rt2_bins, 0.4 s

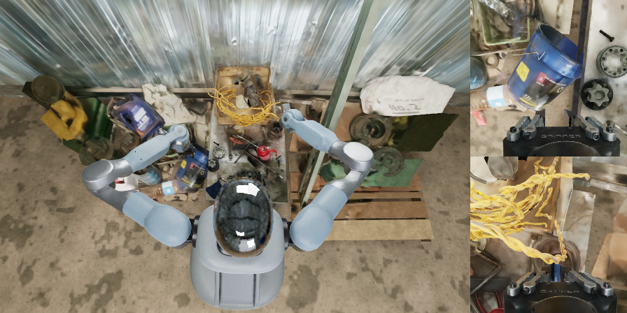R 627 -220 153, 34 8 -94, 21 -98 0, 15. L 411 282 162, -1 0 -100, 7 -100 0, 30. Camera -26 18 1388, 35 1 -94, 3 -100 0

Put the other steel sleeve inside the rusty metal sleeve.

0 142 133 86 128 128 128 255 128 128 128 128 128 128 182
